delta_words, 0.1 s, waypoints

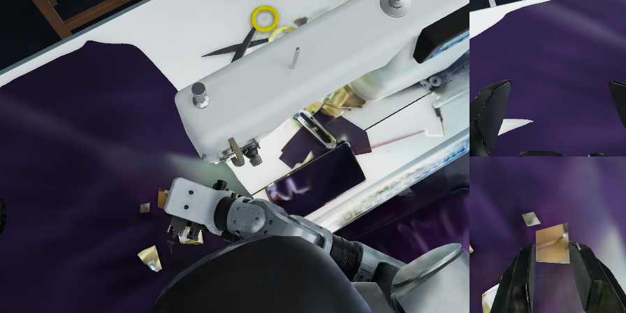R -94 686 99, -77 58 24, 30 -1 96, 28. L -368 616 76, -10 61 78, 99 -4 15, 82. Camera 723, 0 97 24, 100 0 0

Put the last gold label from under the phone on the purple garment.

R left 14 down 6 near 5 ccw 1 tipleft 1 close 28 L right 0 tipaway 0
